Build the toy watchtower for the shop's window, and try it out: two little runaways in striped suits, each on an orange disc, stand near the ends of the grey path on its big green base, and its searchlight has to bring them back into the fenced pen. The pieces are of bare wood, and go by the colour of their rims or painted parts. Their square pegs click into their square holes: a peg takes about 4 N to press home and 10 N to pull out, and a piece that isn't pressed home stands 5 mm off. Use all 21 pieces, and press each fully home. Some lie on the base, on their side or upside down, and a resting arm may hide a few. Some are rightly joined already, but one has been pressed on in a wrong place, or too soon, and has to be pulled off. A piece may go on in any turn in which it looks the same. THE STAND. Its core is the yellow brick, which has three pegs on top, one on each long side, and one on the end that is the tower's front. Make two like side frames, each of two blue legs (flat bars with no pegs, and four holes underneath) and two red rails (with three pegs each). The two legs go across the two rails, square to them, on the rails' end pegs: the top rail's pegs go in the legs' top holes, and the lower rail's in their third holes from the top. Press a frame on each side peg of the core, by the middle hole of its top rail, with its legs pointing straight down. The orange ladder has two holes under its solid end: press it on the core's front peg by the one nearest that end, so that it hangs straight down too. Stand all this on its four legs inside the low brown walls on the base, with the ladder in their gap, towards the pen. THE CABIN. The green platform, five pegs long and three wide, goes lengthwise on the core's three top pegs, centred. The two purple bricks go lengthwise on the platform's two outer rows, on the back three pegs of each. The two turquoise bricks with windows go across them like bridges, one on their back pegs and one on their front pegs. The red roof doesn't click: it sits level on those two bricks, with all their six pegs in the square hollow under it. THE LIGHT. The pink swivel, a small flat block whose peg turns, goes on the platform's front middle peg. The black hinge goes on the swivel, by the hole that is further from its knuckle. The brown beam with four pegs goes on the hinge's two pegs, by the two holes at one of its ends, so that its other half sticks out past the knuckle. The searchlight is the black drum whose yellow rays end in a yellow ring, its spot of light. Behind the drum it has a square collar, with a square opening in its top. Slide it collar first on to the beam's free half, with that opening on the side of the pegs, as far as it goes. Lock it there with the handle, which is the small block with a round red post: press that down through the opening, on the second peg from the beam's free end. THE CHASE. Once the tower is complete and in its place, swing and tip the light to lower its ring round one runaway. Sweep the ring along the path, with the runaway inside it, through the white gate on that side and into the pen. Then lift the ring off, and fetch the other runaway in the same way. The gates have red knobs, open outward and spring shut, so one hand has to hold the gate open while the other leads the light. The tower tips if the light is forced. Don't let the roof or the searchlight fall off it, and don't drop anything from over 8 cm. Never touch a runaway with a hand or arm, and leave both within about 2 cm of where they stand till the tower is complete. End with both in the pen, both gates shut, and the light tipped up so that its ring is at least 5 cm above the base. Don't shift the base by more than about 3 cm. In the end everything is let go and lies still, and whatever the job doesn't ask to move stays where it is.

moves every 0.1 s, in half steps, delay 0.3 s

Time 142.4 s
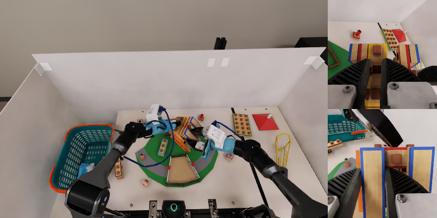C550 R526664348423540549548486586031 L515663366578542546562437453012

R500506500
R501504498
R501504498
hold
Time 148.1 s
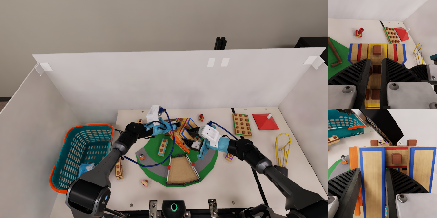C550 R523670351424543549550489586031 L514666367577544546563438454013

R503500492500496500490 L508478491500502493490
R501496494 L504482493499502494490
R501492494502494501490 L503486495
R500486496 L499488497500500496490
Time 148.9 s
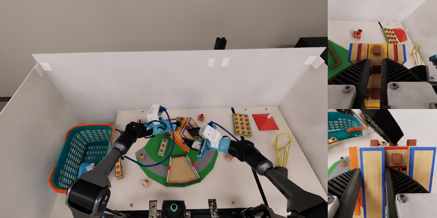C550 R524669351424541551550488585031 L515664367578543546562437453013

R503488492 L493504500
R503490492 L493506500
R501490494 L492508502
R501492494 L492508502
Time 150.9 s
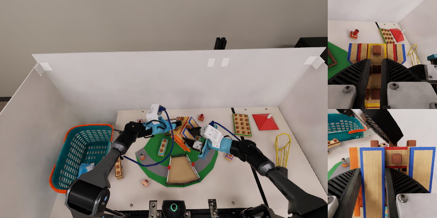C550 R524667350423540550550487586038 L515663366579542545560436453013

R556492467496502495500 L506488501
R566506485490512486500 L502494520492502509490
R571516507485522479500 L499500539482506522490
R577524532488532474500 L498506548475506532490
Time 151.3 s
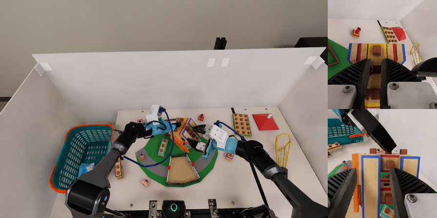C550 R530660347422536552550484585045 L515664366578543545561436453013

R582522549496538472500 L498518541472506537490
R562520544501532479500 L496520526480502528490
R568520550506534483500 L494518529484496530490
R573520553511534483500 L499514532487494532490
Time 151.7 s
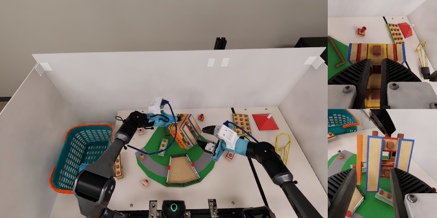C550 R540661347433547557557482580045 L515664373573558537569441457013

R565522548510530485500 L501508529490494527490
R568530550505530484500 L498508529493490526490
R573534553501532484500 L496510533495488527490
R575536557498534485500 L497510536497486527490
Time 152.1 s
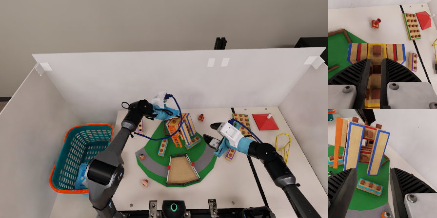C550 R548662353446549568565474571045 L514667378562571534578449464012

R577542562498534485500 L494510539503482525490
R579542566498532485500 L495510542508480524490
R581540570499532483500 L495508546512480522490
R559528553499524487500 L496504533512486515490
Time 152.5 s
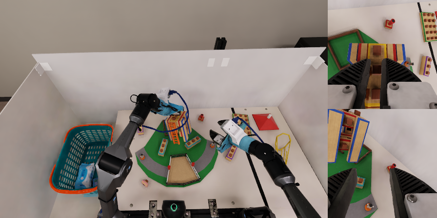C550 R559665360462552577574467559045 L513669384547581535588461472013

R558524555501522487500 L497502531512486515490
R562524560504524486500 L498502534514482516490
R572530569506526483500 L498502541517480518490
R555524556506520487500 L497500531515486514490
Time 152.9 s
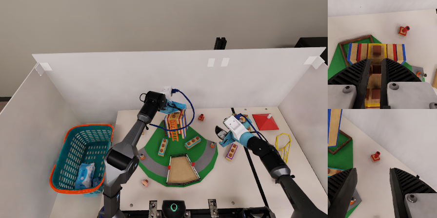C550 R568669367475555580578463550045 L512671389536584542593471478013

R553522559509518486500 L495500527515484514490
R552522568510516488500 L495498527515482517490
R560526578514518485500 L496496528517478518490
R545520559512514489500 L498494522515486514490
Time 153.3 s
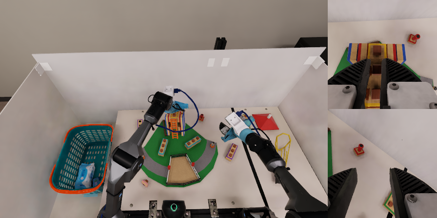C550 R577673374487555582580457541045 L512674393525584548597480486012

R531522564515506488500 L496496518519486512490
R524522567516504489500 L493496519524484510490
R514522563516498493500 L496494518522488509490
R507524564517494496500 L500484519525488506490
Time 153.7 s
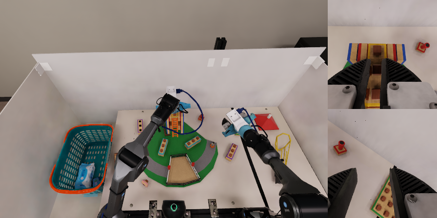C550 R584677383497552585581451533045 L512675396513583554599488495013

R484530568518482502500 L501482517532488506490
R460536574519472507500 L501488517537484505490
R453532560517472511500 L502486515535488505490
R434530546514464516500 L505496515525494502490
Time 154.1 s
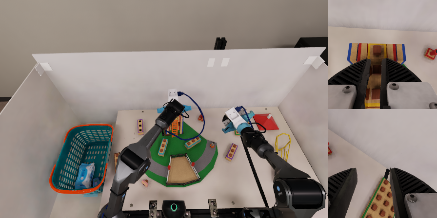C550 R588682393500546589578445529045 L510679397502579562600493504013

R421532535512460519500 L504506512518500502490
R407534520506454525500 L504496512513504501490
R401538507500450526500 L504486509512506500490
R403536489495450527500 L506474509512506500490
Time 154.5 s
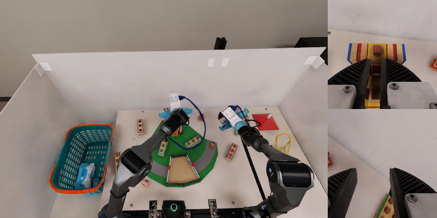C550 R582687401484539591577447536045 L510684398496572569599495511012

R403536477492450528500 L504472509511506502490
R407536463487452528500 L502470508511504502490
R411538454485452528500 L502470508511504502490
R436530462487464520500 L503474507509504501490
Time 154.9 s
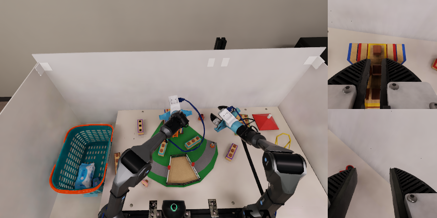C550 R571691402462536585573455552045 L511686398497572570599494511012

R446528459486468519500 L504482505506504501490
R451526458483470515500 L503492502
R452526456482470517500
R461522464487476513500
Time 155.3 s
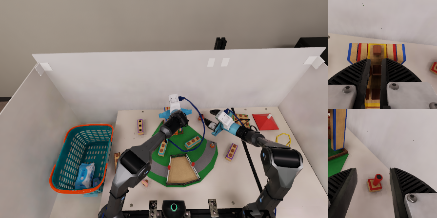C550 R560694397442535573565466568045 L510683399497569573599494509012

R466522464485480512500
R471520468486482510500
R471520468486482510500
R473518469486482510500
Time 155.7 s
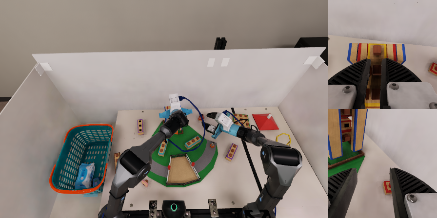C550 R556696392433536564559474576045 L511682399498568573599494509012

R474518470486484510500
R476518471486484510500
R476518471486484510500
R477518473487486509500
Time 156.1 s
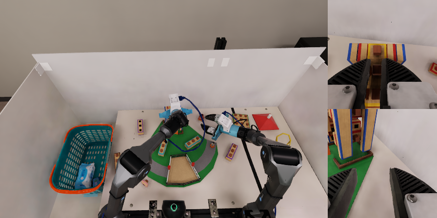C550 R554697389428537559555479581045 L511682399498568573599494509012

R481516478490490508500
R483514482493492507500
R483514485493492507500
R483514485493492507500
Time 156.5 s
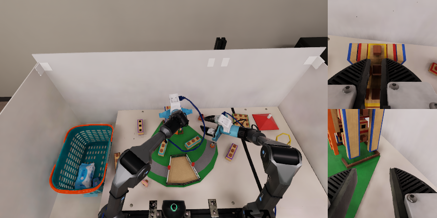C550 R553698387426538555553483583045 L511682399498568573599494508012

R483514485493492507500
R487510487495494504500
R491506492496496502500
R494504494
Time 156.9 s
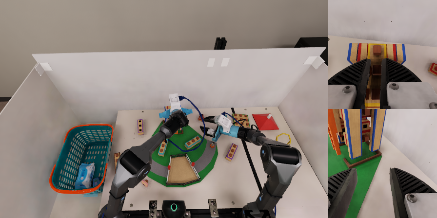C550 R552699386424538553552486585045 L511682399498568573599494508012

R497504498
hold
hold
hold
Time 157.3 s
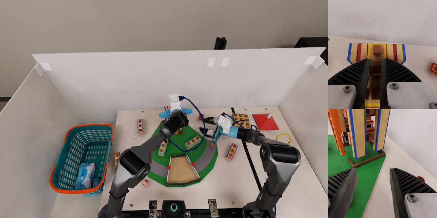C550 R551699385423538551551488585045 L511682399498568573599494508012

hold
L498504499
L496506500
L494508499
L494510499498498499490
L494510499
L494506499
L494508499
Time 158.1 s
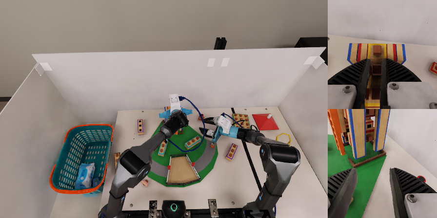C550 R551699385423538551550488585045 L511683399497569573600495508012

L494506499
L494502501
L494498501
L494496501
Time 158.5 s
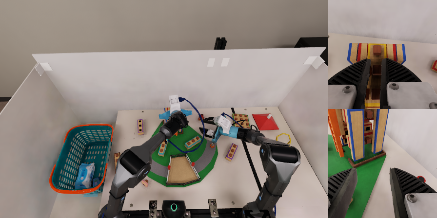C550 R551699385423538551550488585045 L510685399497569572600495509012

L494496501
L494496501
L494496501
L497496501
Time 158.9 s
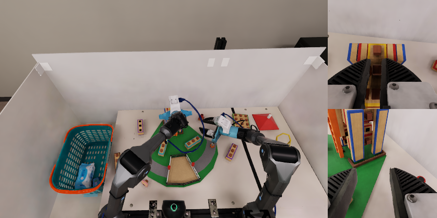C550 R551699385423538551550488585045 L510685399497569572600495509012

L497496501
hold
hold
hold
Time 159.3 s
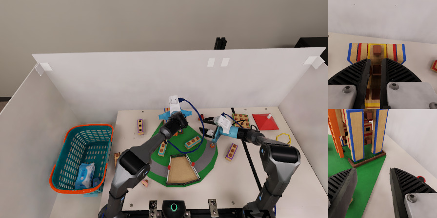C550 R551699385423538551550488585045 L510684398498569573599494509012

hold
L500498500
L503498499501500498490
L503502499
L503508499
L502512501
L502514501
L502512501
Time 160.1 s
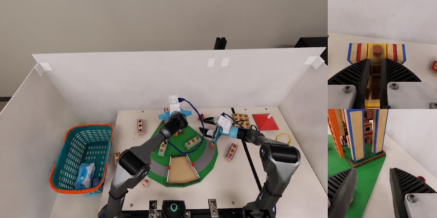C550 R551699385423538551550488585045 L510684398498568573599494509012

L502514501
L502514501
L501516498
L500514500
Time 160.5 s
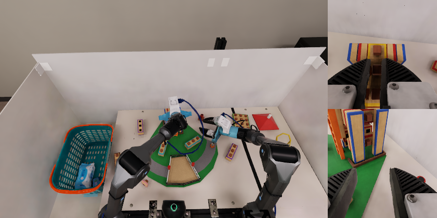C550 R551699385423538551550488585045 L510686398498568573599493509012

L500512500
L503508499
L502506501
L502506501
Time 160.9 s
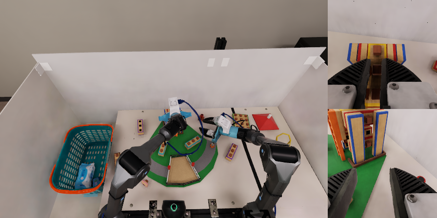C550 R551699385423538551550488585045 L510687398498568573599493509012

L502506501
L502504501
L502504501
L502504501
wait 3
R513498517499514497505 L500504500497500501522
R524498537497530493505 L499506497497500501522
R537496547494542494500 L501492491497502501517
R542494545492548495500 L500488481
R546496536489548498500 L498462473
R549498531488546497500 L493442465494498501500
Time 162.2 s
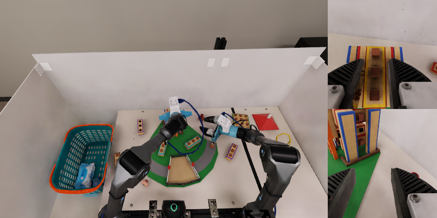C550 R553700389429541557557487581049 L511686399499567574599492508032

R536498518491532499500 L493456465493498503500
R535498512490530501500 L467484481488498504500
R535498508492532502500 L440512498483498508500
R533498504492530502500 L433526505482498510500
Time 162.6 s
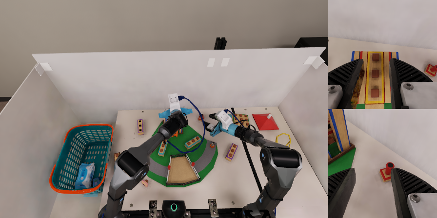C550 R561700395446546570575488565049 L511678398500566575599491508033

R534498502492530502500 L418526510480496509500
R533500500492530502500 L414524510480498509500
R535500496490530501500 L411522510480500509500
R525500494492522502500 L434518503484500507500
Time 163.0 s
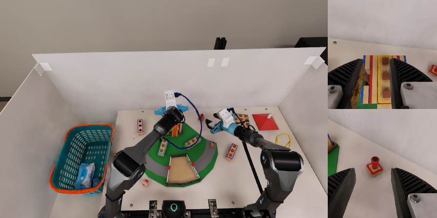C550 R567700398459550576584490553049 L504676399499569573599493508033

R526498493492522502500 L433518501482500505500
R528500489491524504500 L429518500482500505500
R532500487491528504500 L421518502481502504500
R525500487493522503500 L436516497483500504500
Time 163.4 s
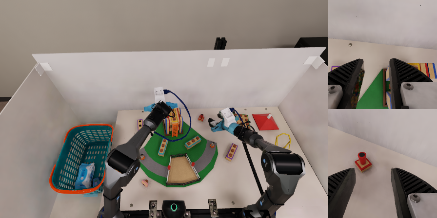C550 R572700398470554579591491540049 L491677403495573569600497510033

R524500484493522503500 L436526497483500501500
R526500481491524504500 L434536496483500501500
R531500477489526503500 L427542499480502502500
R523502482492520502500 L444538495483502501500
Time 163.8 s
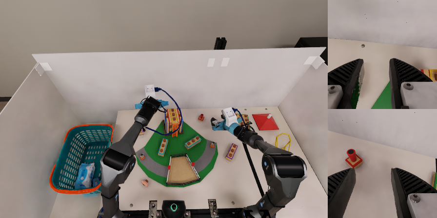C550 R577700397481557580596494527049 L478677406494576564599500510033

R524502477491522504500 L456558491481502500500
R525502471490524505500 L464582489481500500500
R528502466490526505500 L467602489479502499500
R521502473492520505500 L479590489482502498500
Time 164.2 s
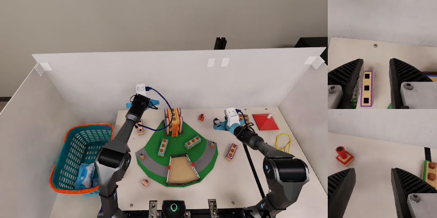C550 R581700395490560579599496516049 L468679408493579561599501510033

R522504469491522504500 L481594486483502497500
R525504464490524505500 L485598483484500495500
R530504455489526507500 L486608484484500495500
R522504464492520505500 L493592484486500496500
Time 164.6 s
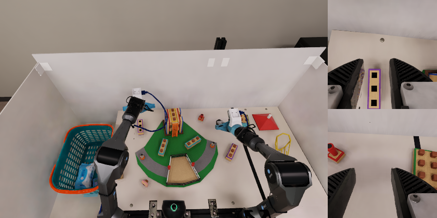C550 R585700391499564577600497504049 L462689408493582556599501511033

R524508454487526506500 L496564483488500497500
R528510440483532508500 L501540484489502498500
R529512424479538511500 L504526486492502497500
R526514417476540511500 L504526486492500497500
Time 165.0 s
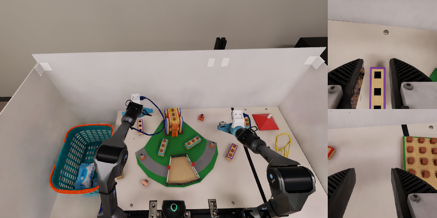C550 R589700386507568573600500491049 L460700407494584553599501511033

R515518412474540512500 L504526486492500497500
R507520410472538515500 L504526486492500497500
R496522408470534514500 L503524488494500499500
R489524415470530514500 L501518491
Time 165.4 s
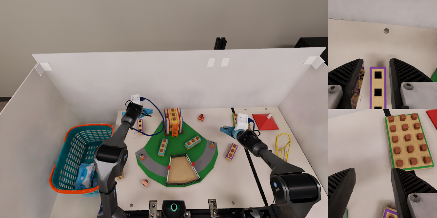C550 R594701376517576563596502471049 L460701407494585553599500510033

R487520430475522510500 L500512496
R488518443480518509500 L501504498
R492512457485514505500
R492510464488510504500
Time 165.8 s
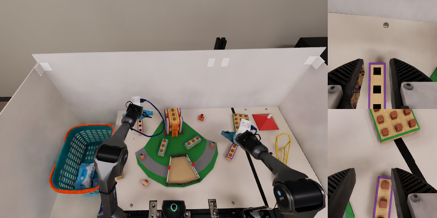C550 R593704361522587545588503452049 L460704405495586550599500510033

R493508470491508504500
R494508472492506505500
R494506475493506503500
R495508473492506502500
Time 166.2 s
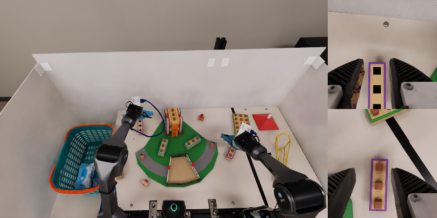C550 R592706356523590537584501446049 L460704405495586550599500510033

R495510473492506502500
R497510475492506502500
R497508479493504503500
R498506485
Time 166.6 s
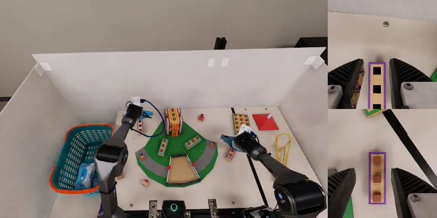C550 R591706354523591534583501444049 L460704405495586550599500510033

R499504487
R499504490
R501504491
R501502491
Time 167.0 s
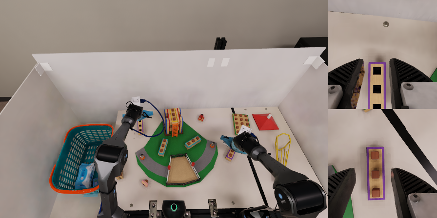C550 R590707352522592532581500442049 L460704405495586550599500510033

R501502491
R501502494
R500502496
hold
hold
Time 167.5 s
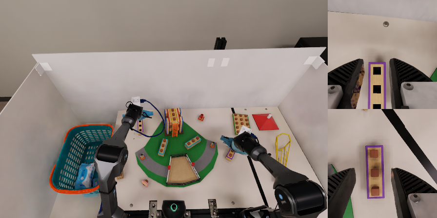C550 R590707351522593531581500441049 L460704405495586550599500510033

R501518503
R501532503501498498500
R501532506
R501532510
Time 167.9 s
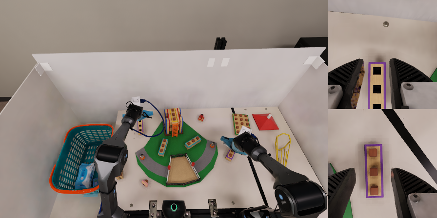C550 R591708351522593530581500441049 L460704405495586550599500510033

R500530512
R499528509
R500526507
R500524507
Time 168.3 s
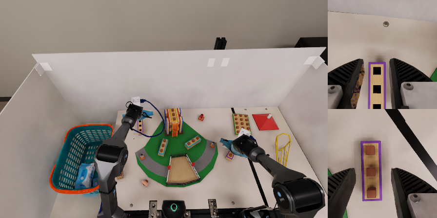C550 R591712350522593530581499442049 L460704405495586550599500510033

R499522509
R499520509
R499516506
R499514506
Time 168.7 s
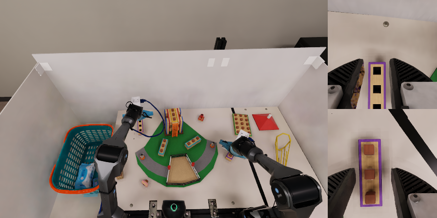C550 R591716350522593530581499442049 L460704405495586550599500510033

R499512506
R499508506
R499506506
R499506506
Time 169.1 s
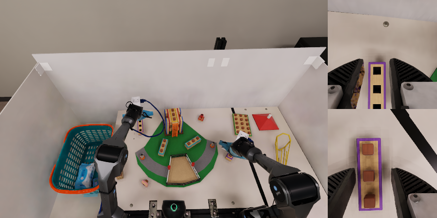C550 R591718350522593531581500442049 L460704405495586550599500510033

R499506506500496500460
R500504504500498500460
R499502502500498500464
R499502502500498500470
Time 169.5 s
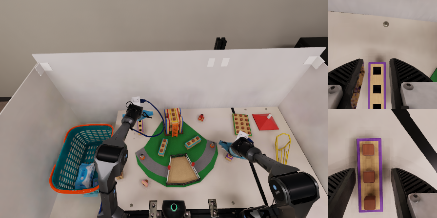C550 R591718351522592531581500442043 L460704405495586550599500510033

R499502502500500500470
R499502502500500500470
R500502500
hold
